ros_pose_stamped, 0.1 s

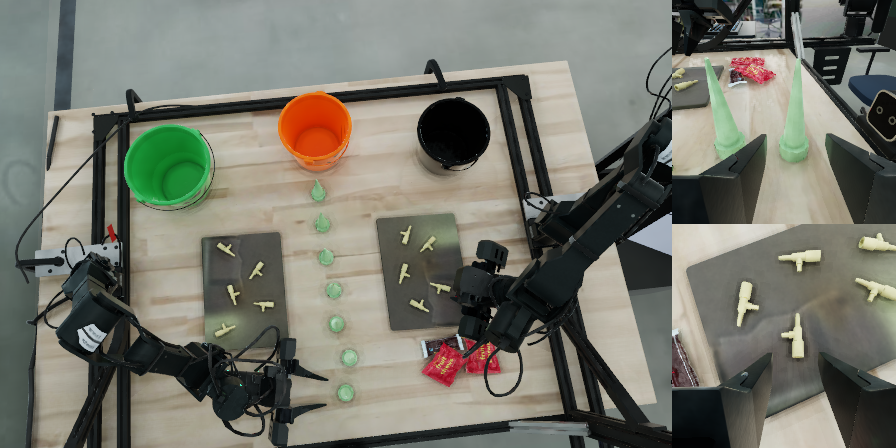R -100 -250 54, 20 47 -86, 92 -39 0, 31. L -259 41 56, -18 -95 -27, -98 18 1, 40. Camera -194 -6 1035, 25 -2 -97, -11 -99 -1
right_pose: {position: {x: -0.0998, y: -0.2497, z: 0.0535}, orientation: {x: -0.806, y: -0.531, z: -0.219, w: 0.146}}
right_gripper: {position: 0.0310}
left_pose: {position: {x: -0.2592, y: 0.0413, z: 0.0561}, orientation: {x: 0.512, y: -0.612, z: 0.383, w: 0.466}}
left_gripper: {position: 0.0400}

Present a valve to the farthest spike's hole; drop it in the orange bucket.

right_pose: {position: {x: -0.0978, y: -0.2532, z: 0.0516}, orientation: {x: -0.814, y: -0.521, z: -0.217, w: 0.138}}
right_gripper: {position: 0.0297}
left_pose: {position: {x: -0.2616, y: 0.0381, z: 0.0550}, orientation: {x: 0.512, y: -0.608, z: 0.388, w: 0.466}}
left_gripper: {position: 0.0396}
